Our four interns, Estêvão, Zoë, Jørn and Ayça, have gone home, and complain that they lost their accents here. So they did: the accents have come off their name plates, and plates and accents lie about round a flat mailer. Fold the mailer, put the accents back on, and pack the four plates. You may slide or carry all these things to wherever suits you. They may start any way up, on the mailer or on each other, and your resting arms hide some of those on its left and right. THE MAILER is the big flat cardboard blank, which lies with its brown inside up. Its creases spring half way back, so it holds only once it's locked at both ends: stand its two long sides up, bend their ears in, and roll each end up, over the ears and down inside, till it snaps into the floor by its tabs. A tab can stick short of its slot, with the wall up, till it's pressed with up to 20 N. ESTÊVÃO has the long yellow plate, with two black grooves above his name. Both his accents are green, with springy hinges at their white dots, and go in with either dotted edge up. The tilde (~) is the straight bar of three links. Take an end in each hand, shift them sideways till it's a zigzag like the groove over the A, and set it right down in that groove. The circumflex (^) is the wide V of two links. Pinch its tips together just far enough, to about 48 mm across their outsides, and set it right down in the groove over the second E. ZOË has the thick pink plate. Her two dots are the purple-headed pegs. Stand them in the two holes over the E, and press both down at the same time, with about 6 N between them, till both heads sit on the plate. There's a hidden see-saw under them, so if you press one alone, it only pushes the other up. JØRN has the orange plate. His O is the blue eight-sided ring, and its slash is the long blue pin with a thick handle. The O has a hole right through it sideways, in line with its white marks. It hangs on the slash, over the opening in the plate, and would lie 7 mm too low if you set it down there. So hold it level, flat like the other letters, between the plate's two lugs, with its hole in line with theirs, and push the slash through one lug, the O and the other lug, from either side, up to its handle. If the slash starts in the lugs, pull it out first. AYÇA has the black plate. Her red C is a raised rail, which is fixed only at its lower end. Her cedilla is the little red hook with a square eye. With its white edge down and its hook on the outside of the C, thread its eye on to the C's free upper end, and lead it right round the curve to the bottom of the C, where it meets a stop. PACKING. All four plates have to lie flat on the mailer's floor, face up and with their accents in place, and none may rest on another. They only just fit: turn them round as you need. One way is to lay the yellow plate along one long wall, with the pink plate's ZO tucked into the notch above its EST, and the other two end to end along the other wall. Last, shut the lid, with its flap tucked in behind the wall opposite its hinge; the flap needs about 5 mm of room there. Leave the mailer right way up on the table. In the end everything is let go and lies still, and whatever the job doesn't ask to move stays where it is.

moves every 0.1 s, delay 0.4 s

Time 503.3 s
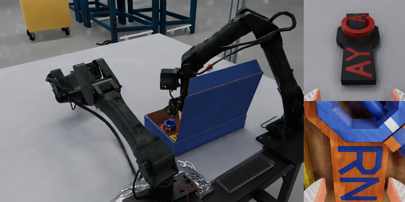C531 R528653466500600500451501587055 L435647514547541578585502448063

R494445519503510509500 L503501514
R498446528504516510500 L502498515
R498455527504516509500 L501497512
R501461530505519508500 L499497509
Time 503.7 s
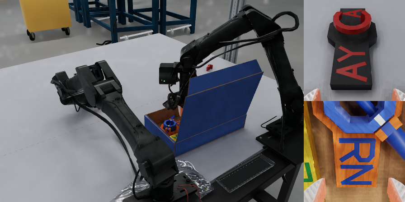C531 R528645467501600500451500587055 L438652516548542577585499448063

R504466534505522507500 L497497506
R508471540505526507494 L497496506
R509475543506528508494 L497496506
R511480541506528507495 L497497506
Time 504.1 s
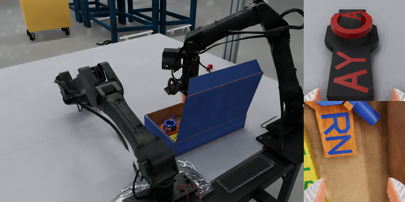C531 R529636473499600502462497592055 L439652518548542577585499448063

R514485540506528506500 L497497505
R515488539506528505500 L497496505
R515488539506528505500 L497496505
R515488539506528506495 L497496505
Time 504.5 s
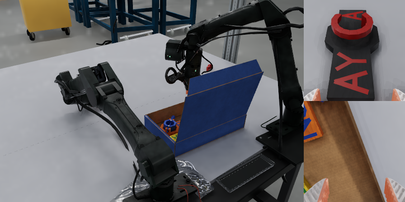C531 R533633485498600507484493599050 L439652518548542577585499448063

R515489540507528506495 L497496505
R515489540507528506500 L497497505
R514488540507528506500 L498497504
R514490540508528506500 L500498503
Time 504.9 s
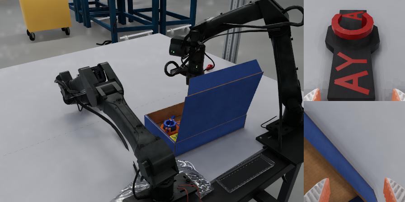C531 R538634497500599512511489599047 L439652518548542577585499448063

R514492541508528506500 L500499502
R514494541508528506494 L500499502
R515497540507528505494 L500499502
R514499540507528505495 L500498502
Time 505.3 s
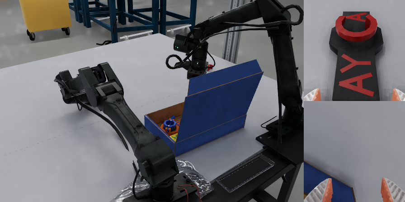C531 R543634511500598518540484590044 L438652519547542578586500448063

R513499541507528505500 L500498502
R512496543508528506500 L500498502
R510493545509528507500 L500498502
R510492545509528507495 L500498502
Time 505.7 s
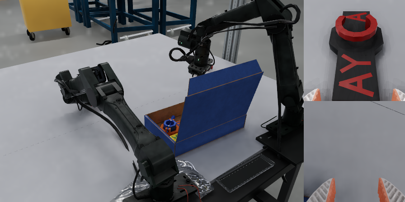C531 R547635521501597523560481578038 L438652519547542578586500448063

R510492545509528507495 L500498502
R511493545510528507500 L500498502
R511493546510528507500
R512492545510528507500
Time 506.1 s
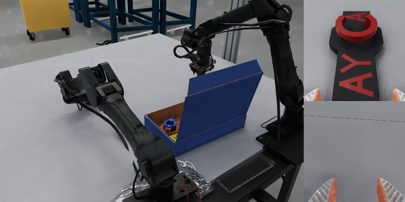C531 R552638534505596527581480556034 L438652519547542578586500449063

R512492546511528507500
R512492546511528507500
R512492546511528506500
R513492545511529506500
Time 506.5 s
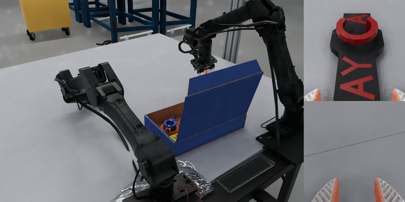C531 R556640545508595531592480535032 L438651520547542578586500448063

R514491545511529506500
R516491544511529506500
R516492544512529506500
R516492542511528506500
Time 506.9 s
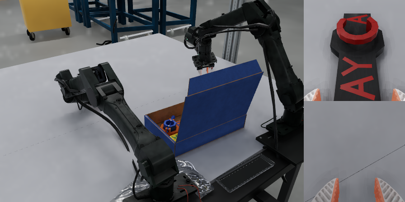C531 R559642559513592536598484506032 L438651520547542578586500449063

R515492538511525505500
R513490532510521505500
R512489527509518504500
R510488524508516503500
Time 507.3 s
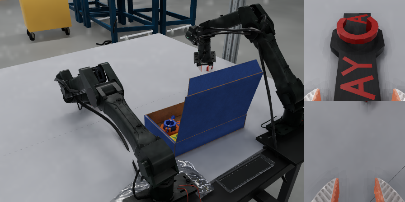C531 R563644571519590538597489479032 L438651520547542578586500449063

R509489522507514503500
R509489519507512502500
R509489517507511502500
R508488515506510502500
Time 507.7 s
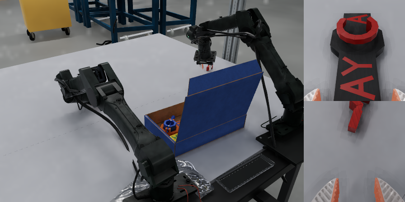C531 R566645578522589540593493464032 L438651520547542578586500449063

R508488515506509502500
R508489516506509502500
R509489516505509501500
R508489513505508501500
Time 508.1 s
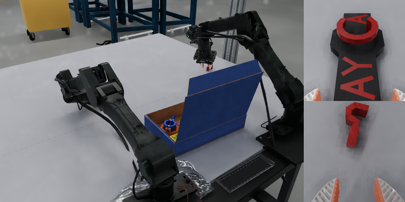C531 R567645581524588541590496456032 L438651520547542578586500449063

R507489510505506501500
R506488508505505501500
R505488508504504501500
R505488508504504501500
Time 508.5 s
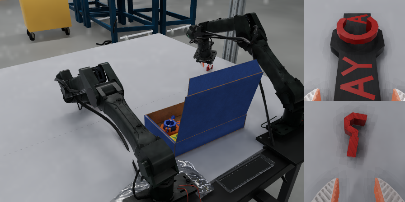C531 R567645584526588541587497451032 L438651520547542578586500449063

R505488508504504501500
R505488508504504501500
R505488508504504500500
R505488508504503500500
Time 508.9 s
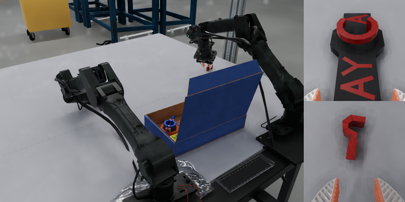C531 R568646584526588541586498450032 L438651520547542578586500449063

R505488507504503500500
R505488507504503501500
R505488507504503500500
R505488507504503500500
R505488507504503500500 L500500500500501500492
R505488507504503501500 L500500500500501500492
R505488507504503501500 L500501499500501500484
R505489506503503501500 L501501499500501500484
R504489506503503501500 L501501498500501500484
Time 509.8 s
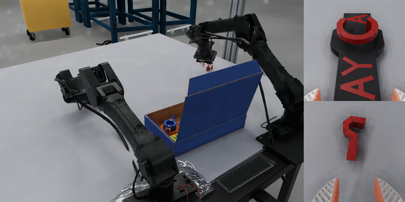C531 R568645584526587541586498449032 L438651520547542578586500449061

R503489506503503501500 L501500498500501500489
R503489506503503501500 L501500498500501500491
R504490505503502500500 L501500498500501500492
R504491505503502500500 L501500498500501500492
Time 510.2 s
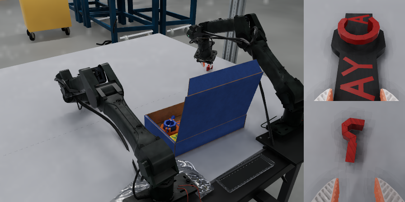C531 R568645585526587541586498449032 L438651520547542578586500449041

R504492504503502500500
R504492504503502500500
R504492504502502500500
R504492503
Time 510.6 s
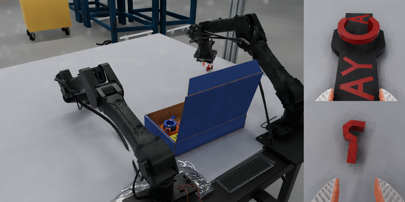C531 R568645585526587541586499449032 L438651520547542578586500449040

R503492503 L499488500501500501490
R504492504502502501500 L498477500502500501490
R503492504502502501500 L502469500
R503492504502502501500 L506461501
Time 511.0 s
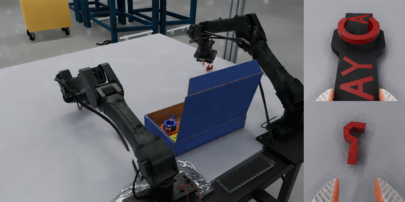C531 R568645585526587542586499449032 L438651520547542577585500448040

R503492504502502501500 L520460501502500502490
R503492504502502501500 L532460502502501503490
R503492504502502501500 L543461504502502504490
R503492504502502501500 L531466505502501503490
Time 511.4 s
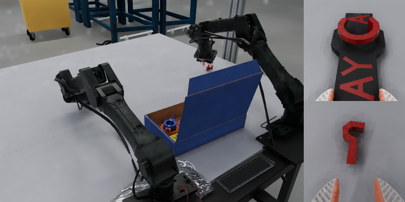C531 R568645585527587542586499449032 L439651519548543577585499447040

R502492503 L529471503
R500494502 L531475501501499502490
R500495501 L536477499
R499495501 L529474502
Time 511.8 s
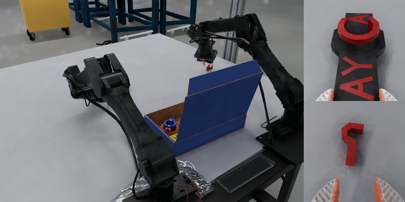C531 R569644586527587542585499448032 L452646519550544574583500444040

R500495500 L532473503502500501490
R500495501 L533475502
R500496500 L537477500502499501490
R499496500 L529477500
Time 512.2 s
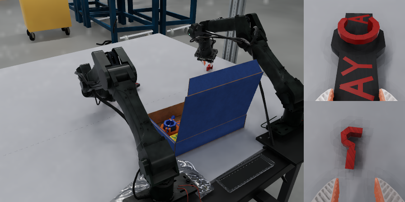C531 R569644586527587542585500447032 L462646519551546573582500443040

R500496500 L531477501
R499496500 L532477501502498501490
R500496500 L537478500
R500496500 L529478502
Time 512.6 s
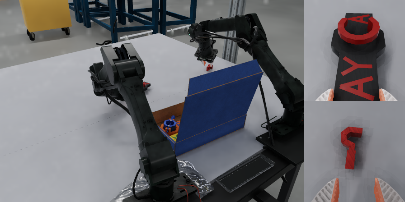C531 R569644586527587542585500447032 L474647519552547571581500441040

R500496500 L530478502502498500490
R499496500 L532479501503498500490
R500496500 L536480500503498500490
R500496500 L529479501502498500490
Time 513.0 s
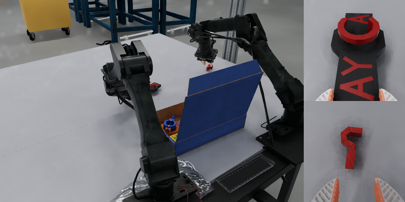C531 R569644586527587542585500447032 L485647518553547571580500440040

R499496500 L530479501502498499490
R500496500 L531478502504497499490
R500496500 L535479501504497499490
R500496500 L529480501503497499490
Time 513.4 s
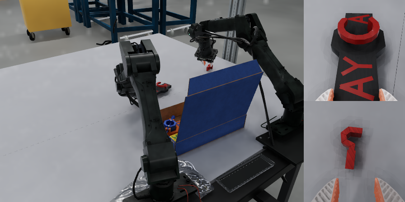C531 R569644586527587542585500447032 L497648518554548570579500439040

R499496500 L530480501503497498490
R500496500 L529479501503497498490
R500496500 L528480501503496498490
R499496500 L527479501503497498490
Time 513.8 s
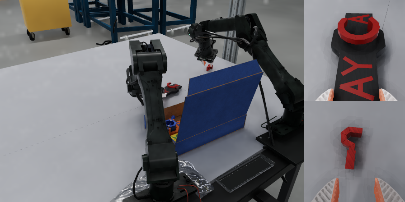C531 R569644586527587542585500447032 L510649518555547569578500437040

R500496500 L517478502503497498490
R499496500 L512479502504496499490
R499496500 L510480503504496499490
R499496500 L511481502504496499490
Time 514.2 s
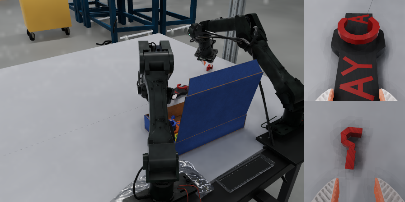C531 R569644586527587542585500447032 L521650518556546568577499437040

R499496500 L511481502504497498490
R499496500 L509482501503497498490
R499496500 L507483501502497498490
R499496500 L507484501503497499490
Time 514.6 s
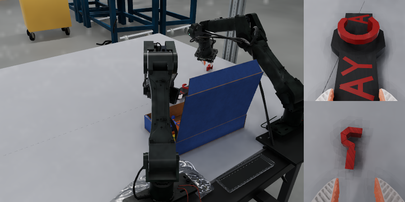C531 R569644586527587542585500447032 L525650518556546569578499437040

R499496500 L507484501503498499490
R499496500 L506485501503498499490
R499496500 L503485501503497499490
R499496500 L500485501503497499490
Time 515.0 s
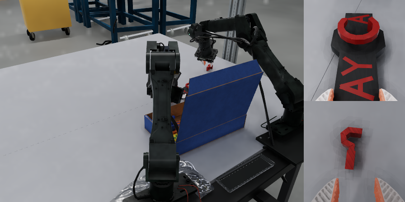C531 R569644586527587542585500447032 L529649518556545569578499437040

R499496500 L499487500502497499490
R499496500 L499487500502497499490
R499496500 L499486501502497499490
R499496500 L499486500502498499490
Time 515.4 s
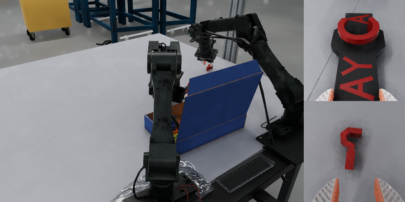C531 R569644586527587542585500447032 L530649518557544570578500437040

R499496500 L499486501502498499490
R499497500 L499486501502498499490
R499497500 L499485501502498499490
R499497500 L499485501502498499490
R499497500 L499486501502498499490
R499497500 L499486501503498499490
R499497500 L499485501502498499490
R499497500 L499480500503497499490
R499497500 L499473500504496498490
R499498500 L499474500504496498490
L499472502505496498490
L499474504505497499490
L499479503504498499490
